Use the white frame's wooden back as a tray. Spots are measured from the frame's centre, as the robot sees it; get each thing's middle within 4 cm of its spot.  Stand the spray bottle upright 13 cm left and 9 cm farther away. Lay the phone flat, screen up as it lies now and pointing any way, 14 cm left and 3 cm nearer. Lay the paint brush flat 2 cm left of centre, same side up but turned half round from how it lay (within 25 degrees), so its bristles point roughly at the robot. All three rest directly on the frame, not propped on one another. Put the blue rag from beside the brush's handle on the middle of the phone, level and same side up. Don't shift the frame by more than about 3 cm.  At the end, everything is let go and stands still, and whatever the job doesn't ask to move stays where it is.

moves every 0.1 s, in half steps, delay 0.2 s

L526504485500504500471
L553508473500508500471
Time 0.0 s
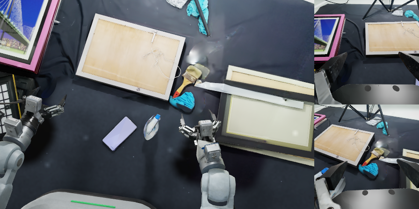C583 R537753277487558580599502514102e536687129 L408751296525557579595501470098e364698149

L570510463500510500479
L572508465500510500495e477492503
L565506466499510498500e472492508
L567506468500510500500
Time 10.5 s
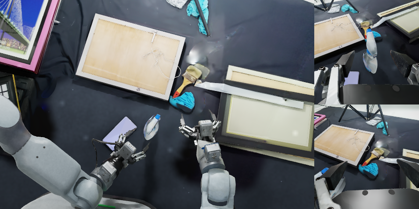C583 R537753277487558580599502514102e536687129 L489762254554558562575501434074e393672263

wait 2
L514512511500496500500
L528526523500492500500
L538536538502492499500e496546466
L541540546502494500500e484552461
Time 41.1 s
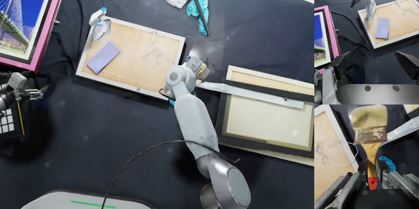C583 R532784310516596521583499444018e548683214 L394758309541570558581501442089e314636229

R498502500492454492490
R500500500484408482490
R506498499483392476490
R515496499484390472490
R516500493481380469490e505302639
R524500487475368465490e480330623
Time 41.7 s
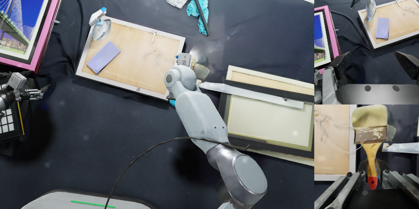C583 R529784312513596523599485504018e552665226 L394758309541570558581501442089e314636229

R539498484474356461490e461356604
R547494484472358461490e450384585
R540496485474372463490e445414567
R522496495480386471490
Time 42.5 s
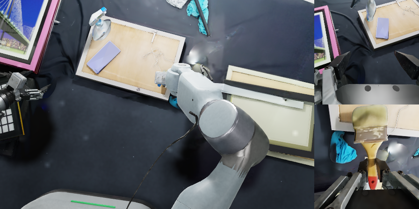C583 R528782313517596524504475597017e539634250 L394758309541570558581501442089e314636229

R437482524507466489490
R439484525507466489490
R439490525507466487490
R437494524507466487490
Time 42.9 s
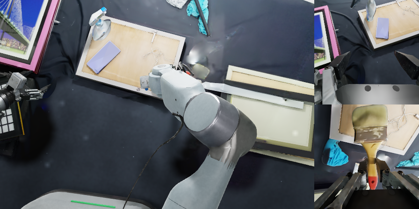C583 R517779318517593532482471594017e532632254 L394758309541570558581501442089e314636229

R435498524507466489490
R438500527507468489490
R438500527509468488490e467516509
R438500529509466488490e472520506
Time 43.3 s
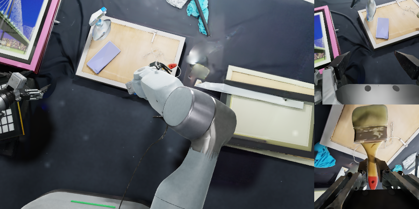C583 R504778323516590541458469585017e523632258 L394758309541570558581501442089e314636229

R435504522507468489490
R432502527507468489490
R436502526507468489490
R440504527507468489490e479526501
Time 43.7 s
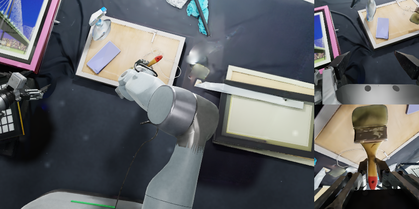C583 R491778329513586550436469570017e515635260 L394758309541570558581501442089e314636229

R440506527509468490490e488534497
R439510523506470491490
R449508517504476491490
R465504517506482493490e497526495
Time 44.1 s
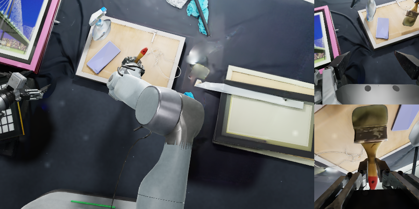C583 R477779335506582557418471550017e510640260 L394758309541570558581501442089e314636229

R493526523503492497490e515550487
R508548528
R508548535
R506540536
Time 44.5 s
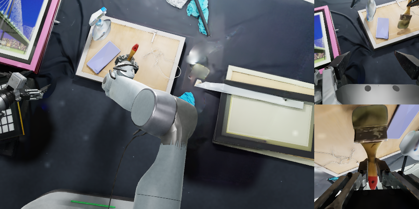C583 R475784339504581558415473545017e507647259 L394758309541570558581501442089e314636229

R502524519e508548483
R503524515e511550480
R503530513
R501530513
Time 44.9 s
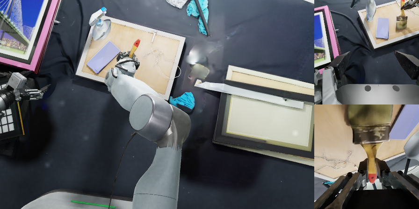C583 R475790344504581559415473544017e505657256 L394758309541570558581501442089e314636229

R499518506
R497516503e501530486
R497518503e502534484
R500520502
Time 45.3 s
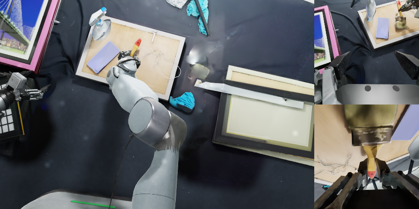C583 R474793346504581559414473544017e504663254 L394758309541570558581501442089e314636229

R500518502
R497516503
R497518503
R500514500
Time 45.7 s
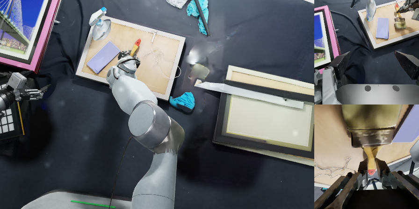C583 R474796347504581559414473544017e503667251 L394758309541570558581501442089e314636229

R501508496500502502523
R499504498500502500523
R499502498500500500520
R500502498498502500506
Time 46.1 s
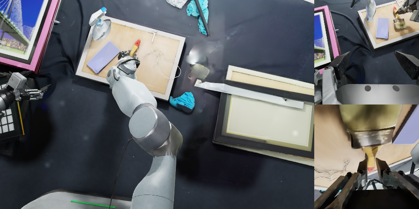C583 R474797347504581559415472544033e503670250 L394758309541570558581501442089e314636229

hold
hold
hold
hold
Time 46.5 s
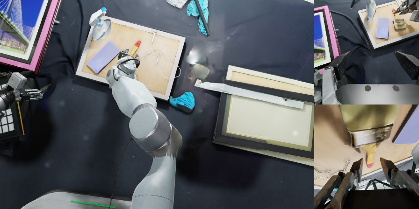C583 R475797347505581558415473545038e503670249 L394758309541570558581501442089e314636229

hold
hold
hold
hold
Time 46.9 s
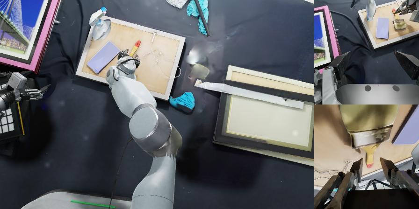C583 R474797346505581558415473545038e506668250 L394758309541570558581501442089e314636229

R499480494
R501458488
R509448478501508506500
R514454464498516510500e576468499
R525478444495524513500e573490484
R528492441494532517500
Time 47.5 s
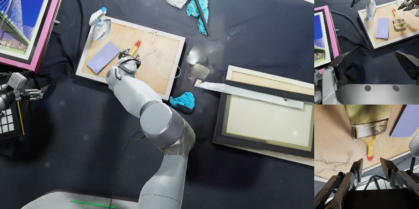C583 R479789341508582557420471553038e515664250 L394758309541570558581501442089e314636229

R535500436494536517500
R537500437494536515500
R520502459496520509500
R519500461496520509500e540516470
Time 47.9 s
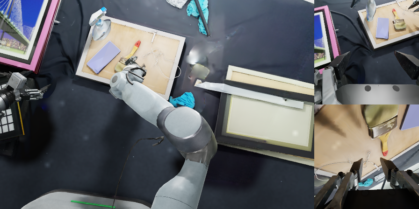C583 R486788331512584552437466570038e526664247 L394758309541570558581501442089e314636229

R532498452497530514500e552520461
R528502459497522512500
R524502460495522511500
R529498453497530514500
